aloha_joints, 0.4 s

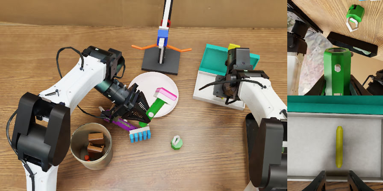R joints -3 106 72 -34 5 9, 427 -291 77, 39 -12 -91, -23 -97 3, 27. L joints -21 123 98 -80 60 -99, 293 -22 155, -43 -76 -48, 89 -28 -36, 24. Camera -2 -2 867, 46 -1 -89, 1 -100 1
[-0.367, 2.139, 1.703, -1.388, 1.043, -1.732, 0.26, -0.052, 1.857, 1.265, -0.602, 0.095, 0.164, 0.29]

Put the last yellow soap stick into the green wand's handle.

[-0.367, 2.139, 1.703, -1.388, 1.043, -1.732, 0.00, -0.065, 1.863, 1.236, -0.598, 0.068, 0.163, 0.29]
